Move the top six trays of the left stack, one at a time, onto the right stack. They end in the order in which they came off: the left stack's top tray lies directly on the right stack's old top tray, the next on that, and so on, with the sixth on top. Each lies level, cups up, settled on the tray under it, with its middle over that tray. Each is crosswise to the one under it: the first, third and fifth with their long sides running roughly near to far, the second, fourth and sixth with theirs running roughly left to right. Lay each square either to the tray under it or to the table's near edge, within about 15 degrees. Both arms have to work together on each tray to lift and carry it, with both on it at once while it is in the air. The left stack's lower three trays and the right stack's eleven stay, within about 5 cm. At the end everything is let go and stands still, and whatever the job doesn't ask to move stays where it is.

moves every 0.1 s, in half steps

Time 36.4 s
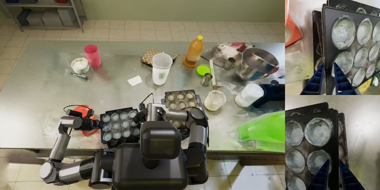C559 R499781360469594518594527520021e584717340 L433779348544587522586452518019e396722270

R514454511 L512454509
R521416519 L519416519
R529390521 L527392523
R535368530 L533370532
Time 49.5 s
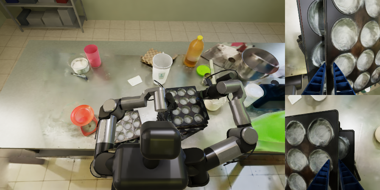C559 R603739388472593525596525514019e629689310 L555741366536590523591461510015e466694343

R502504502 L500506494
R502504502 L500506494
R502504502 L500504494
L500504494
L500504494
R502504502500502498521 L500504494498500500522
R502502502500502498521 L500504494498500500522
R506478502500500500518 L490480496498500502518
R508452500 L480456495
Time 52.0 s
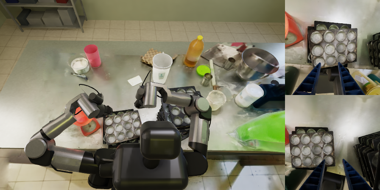C559 R504738368488596524597506524040e575684345 L447741354514596526595480522037e395676289

R455634482498496490500e454542508 L413612472498490510500
R478640489500496492500 L435630471496492508500
R499646488496496496500 L467638470496498504500
R507648488 L485640475
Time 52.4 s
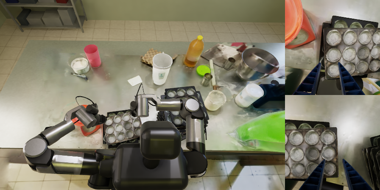C559 R500766367491597524596502527040e570696346 L435767349508596526595485527037e395672283

R510630490 L503624476
R509614488 L505608480
R504580492e498556492 L505576488
R504556492e498544492 L502552494e490556498
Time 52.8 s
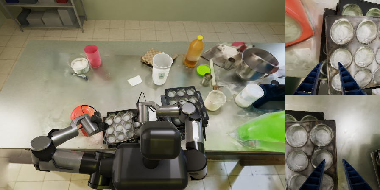C559 R502786366492597523596501527040e571707345 L435787346508597524595485526037e392685286

R498526492 L502524500e494534496
R496508494 L500506502
R496500498 L500498506
R496500498 L500498506
R496500498 L500498506
L500498506
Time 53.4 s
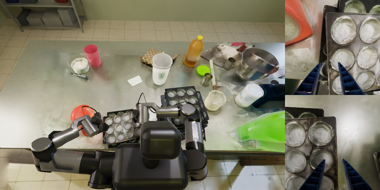C559 R502788366492597522596502527040e571709344 L435789345509597524595485526037e392688285

L500498504
hold
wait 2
R498514498 L502510506502498500500
R498528498502498498500 L503520512
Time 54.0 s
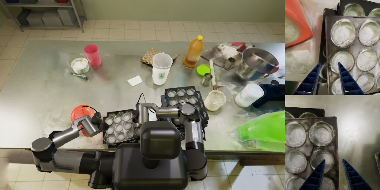C559 R502790366492597523596502527040e570710344 L435790347508596526595485527037e392690285

R502536496 L506528504
R502536496 L504528502502498500500
R502528498 L504524498
R500522498 L504520496
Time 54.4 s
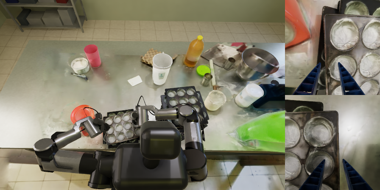C559 R502796365492597523596501528040e569713344 L436794348508596527595484527037e391695286

R500512500 L500512498
R502504500 L498506498
L500504496
L500502496
L502502496
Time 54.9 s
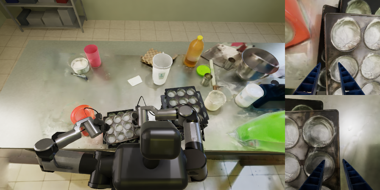C559 R502797365492597523596501528040e569714343 L436795347508596527595484528037e392696286

hold
hold
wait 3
R500500500500500500461 L500500500500500500463
R500500500500500500461 L500500500500500500463
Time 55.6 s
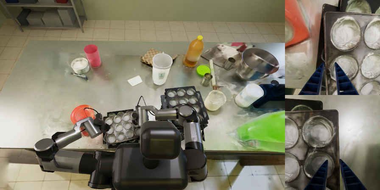C559 R502797365492597523596501528025e569714343 L436795347508596527595484528021e392697286

R500500500500500500475 L500500500500500500477
R500500500500500500477 L498500500500500500482
R500500500500500500477 L498500500500500500482
R500500500500500500477 L498500500500500500482
R500492500 L498492500
R500484500 L498484500
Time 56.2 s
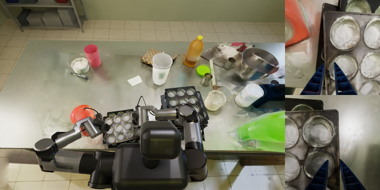C559 R502796365492597523596501528024e569714343 L436795347508596526595484528019e392695286

R502470502 L498470504
R502462504 L498462504
R500474504 L498474506
R500490504 L498490506
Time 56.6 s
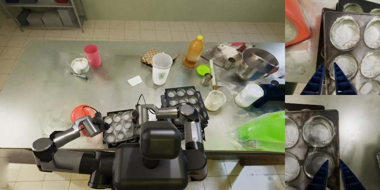C559 R502791365492597523596501528024e570711344 L436790347509596526595484528019e392691286

hold
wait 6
R504476508 L502478508
R507454516 L505456516
R510416535 L508418534
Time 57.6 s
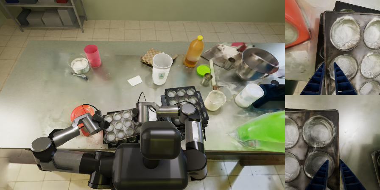C559 R503785367492597522596501528024e571707345 L437783349509596526595484528019e392688287

R514392541 L512392543
R516370553504504500490 L513370559504502502490
R517362555504506500490e508440502 L513364561504504500490
R521356555506506500490e506436500 L519362563506504500490
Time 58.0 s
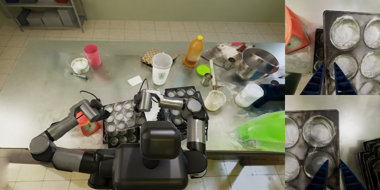C559 R506759376493597523597501526024e573695346 L441758359509596526595484526019e394685292

R526358551504506502490 L521362563506504500490e515530565
R550366548506506500490 L547370560504506498490e530532591
R574376544506508500490 L571380557504506498490
R609414529504510500481 L608416541506508498490
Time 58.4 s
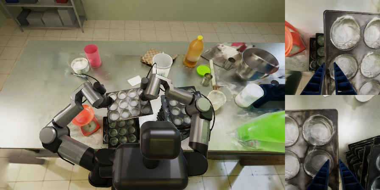C559 R518734384494597526597500522020e580682343 L451733370510596528596484522018e401689310

R631446516504510500481e608462467 L631448530506508498490
R646478501504508500481e624476454 L645478515504510500490
R650492495506508498490 L650492509504508500490e584478580
R649502491504506498490 L650502505504508500490e589470568
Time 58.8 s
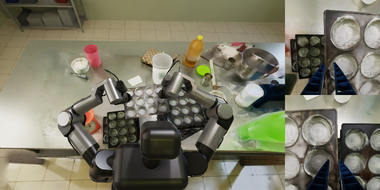C559 R548729384496596529599499517020e603678334 L480729373512595530597483518018e418688329

R648502493502506500490 L646500505504508500490
R648502493502506502490 L648500503502508500490
R648502493502508500490 L650500503502508500490
R648502493502506500490 L648500501502506500490e623468532
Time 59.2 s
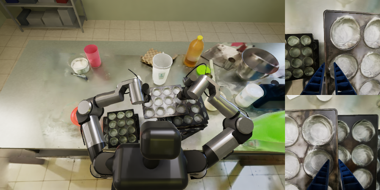C559 R578729382497595530599498514020e622678317 L510729374513594531598482513018e441684340

R648502495 L648502499e625462518
R638504496502504502490 L640502499
R630506498 L632504498
R602518499 L604516497
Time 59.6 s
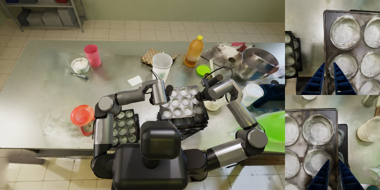C559 R606729381497595531599499513020e630676303 L538730374513594531598482512018e465680342

R578530500 L580530498
R540536500 L542534498
R514534499 L516532499e506502500
R500522500 L502520498e494496500
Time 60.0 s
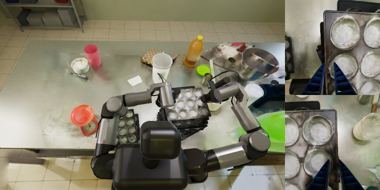C559 R613735382497595532599499512019e631676299 L545735374513594531598482512018e473681341

R498510500 L500506498
R498510498 L502504498
R498510498 L502504498
R498510498 L502504498
R498510498 L500504498
R498510498 L500504498
R498510498 L500502498
R498510498498500500521 L500502498500502500520
R498510498498500500521 L500502498500502500520
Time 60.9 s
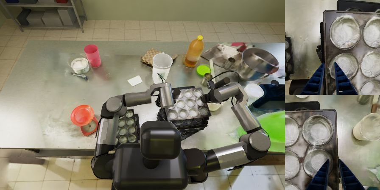C559 R613735381497595531599499512029e631676299 L545736374514594531598482511028e472680341

R498490500498500500517 L498484498500500500516
R498466502 L494464500
R514442501 L480444497
R530432497 L466434492
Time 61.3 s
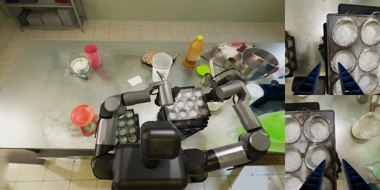C559 R615729380498596529599499512039e631675299 L542729373513594531598483512036e470677340

R544436496 L460438490
R544444494 L459446488
R536460494 L468462491e466468492
R524470497 L478472493e474470491
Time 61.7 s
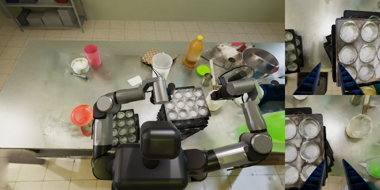C559 R624720378498595530599499512039e631674298 L535720370514594531598482512036e464671339

R510482498 L488484499
R502490502 L496492502
R500494502
R500494502
R500494502
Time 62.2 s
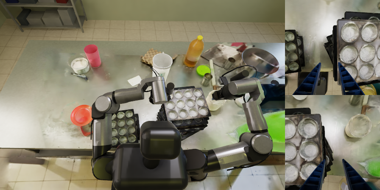C559 R624719378497595530599499512039e631673298 L534719370513594531598482512036e463670339

R500496504
R500496502
hold
hold
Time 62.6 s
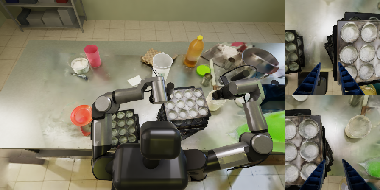C559 R624718378497595531599499512039e631673298 L534719370513594531598482512036e463670338

hold
hold
hold
hold
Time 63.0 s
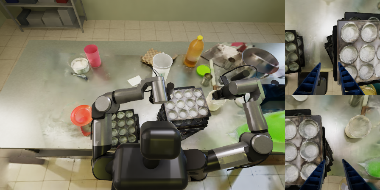C559 R624718378497595531599499512039e631673298 L534719370513594531598482512036e463669338

hold
hold
hold
hold
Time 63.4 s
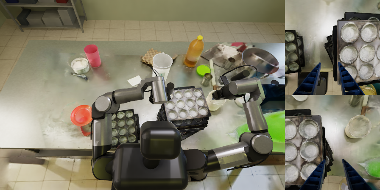C559 R624718378497595531599499512039e631673298 L534719370514594531598482512036e463669338

hold
hold
hold
hold
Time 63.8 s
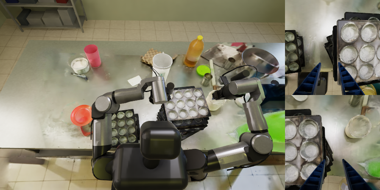C559 R624718378497595531599499512039e631673298 L534719370514594531598482512036e463669338

done
